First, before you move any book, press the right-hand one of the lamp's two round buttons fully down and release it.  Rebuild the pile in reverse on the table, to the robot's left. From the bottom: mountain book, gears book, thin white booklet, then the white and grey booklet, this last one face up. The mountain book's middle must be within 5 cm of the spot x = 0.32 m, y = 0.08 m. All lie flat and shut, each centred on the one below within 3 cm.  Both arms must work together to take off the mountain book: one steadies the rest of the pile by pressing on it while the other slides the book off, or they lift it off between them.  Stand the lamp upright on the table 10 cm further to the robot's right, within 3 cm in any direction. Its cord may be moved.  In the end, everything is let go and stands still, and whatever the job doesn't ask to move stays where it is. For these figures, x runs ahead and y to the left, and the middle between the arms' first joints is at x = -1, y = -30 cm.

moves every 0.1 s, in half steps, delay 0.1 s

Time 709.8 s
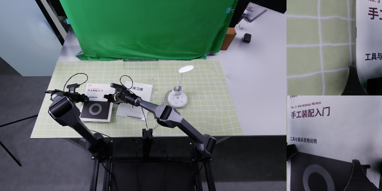C561 R445735370451582529586551501031 L399735374532588536594467495039

R512492501 L486488495
R504486502 L493492493
R496486502504498504500 L499496492
R492488501 L503498492
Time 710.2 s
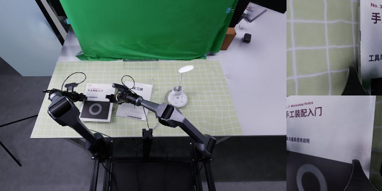C561 R447734370452583529587550501031 L396734374532588536595468495039

R492490499 L505500492
R492490499 L503498492
R492492499 L503498492
R492492499 L505500492
R492492499 L505500494
R492490499 L503500494
R492490499 L503498494
R492492499 L503498494
R494494499 L503498494
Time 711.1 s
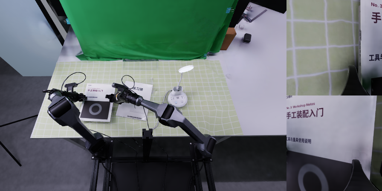C561 R447734371452583529586550501031 L396734374532588536594468495039

R494494499 L505500492
R494494499 L505498492
R494496499 L503500494
R494494499 L503500494
